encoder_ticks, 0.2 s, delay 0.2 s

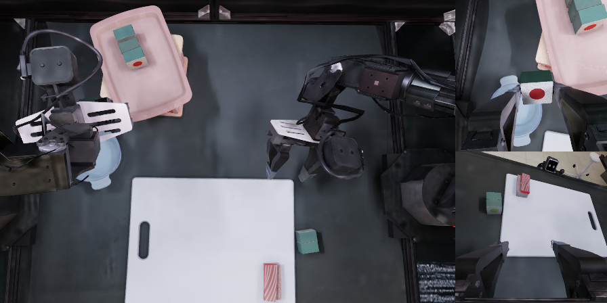R joints -36 7 30 47 75 -151, 41 -138 121, -69 26 -67, 6 95 31, 58. L joints 8 -8 27 35 80 -102, 150 213 181, 54 16 -83, 19 -98 -7, 36. Camera 2 -2 728, 14 -4 -99, -1 -100 4
1641,2124,2385,2588,2900,328,58,2136,1956,2351,2443,2956,891,36

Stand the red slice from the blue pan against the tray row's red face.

1707,2154,2451,2594,2902,353,59,2110,2041,2298,2545,3001,816,0
